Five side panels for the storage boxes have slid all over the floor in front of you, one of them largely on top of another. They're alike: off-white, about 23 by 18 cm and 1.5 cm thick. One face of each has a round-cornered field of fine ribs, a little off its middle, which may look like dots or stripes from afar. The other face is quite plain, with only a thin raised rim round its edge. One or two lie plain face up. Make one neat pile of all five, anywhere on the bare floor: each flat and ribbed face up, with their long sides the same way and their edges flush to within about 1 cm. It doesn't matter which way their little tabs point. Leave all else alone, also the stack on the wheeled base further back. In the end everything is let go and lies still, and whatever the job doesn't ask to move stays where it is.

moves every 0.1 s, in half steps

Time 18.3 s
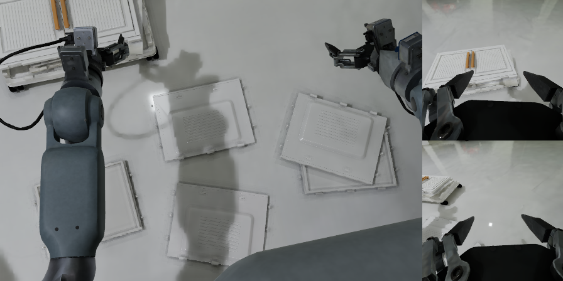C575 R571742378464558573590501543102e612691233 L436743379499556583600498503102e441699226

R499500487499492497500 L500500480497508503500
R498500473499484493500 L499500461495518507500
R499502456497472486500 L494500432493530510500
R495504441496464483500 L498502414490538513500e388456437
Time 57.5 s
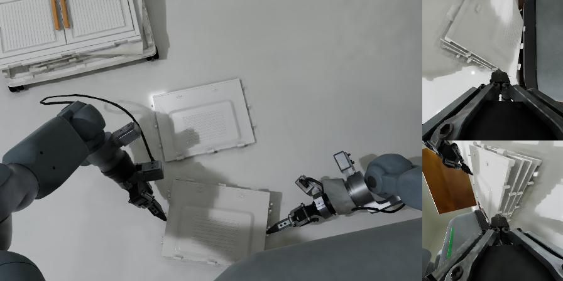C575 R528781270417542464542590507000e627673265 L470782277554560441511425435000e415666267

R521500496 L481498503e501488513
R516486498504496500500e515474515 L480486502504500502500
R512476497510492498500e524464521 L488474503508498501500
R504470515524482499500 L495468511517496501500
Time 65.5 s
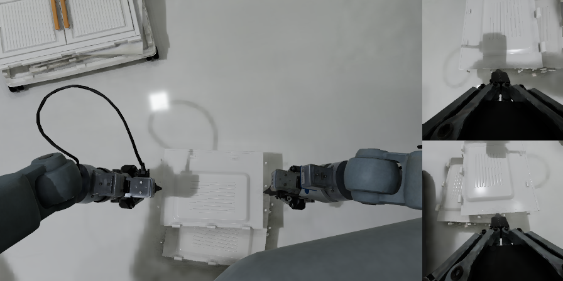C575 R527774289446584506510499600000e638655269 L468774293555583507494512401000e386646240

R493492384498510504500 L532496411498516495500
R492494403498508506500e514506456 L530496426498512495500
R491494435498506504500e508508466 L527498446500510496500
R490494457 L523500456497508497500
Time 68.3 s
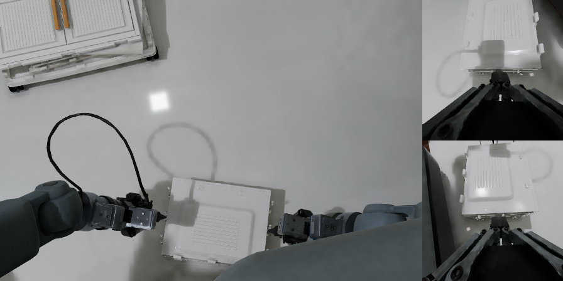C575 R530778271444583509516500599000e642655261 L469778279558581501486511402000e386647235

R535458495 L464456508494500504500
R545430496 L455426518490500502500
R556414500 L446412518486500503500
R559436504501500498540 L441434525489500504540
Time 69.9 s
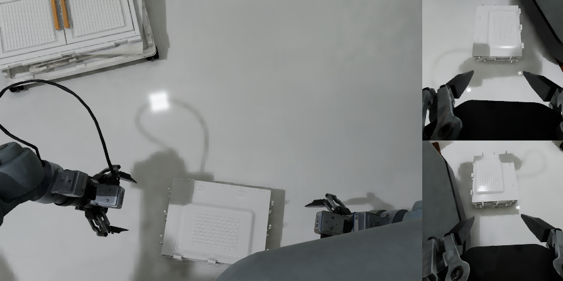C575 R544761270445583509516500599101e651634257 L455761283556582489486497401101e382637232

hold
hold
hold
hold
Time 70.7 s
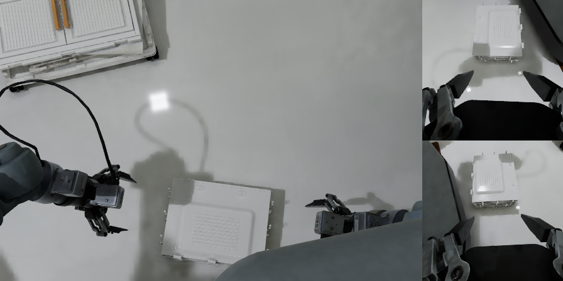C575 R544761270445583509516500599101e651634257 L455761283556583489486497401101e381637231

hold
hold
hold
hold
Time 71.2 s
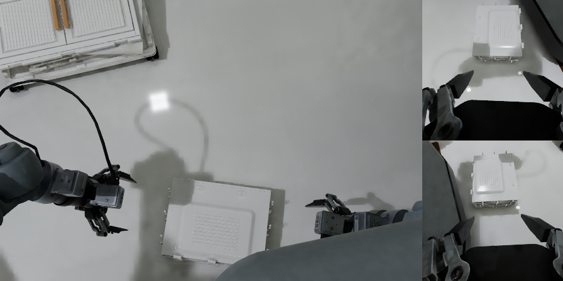C575 R544761270445583509516500599101e651634257 L455761283556582489486497401101e381637231

done
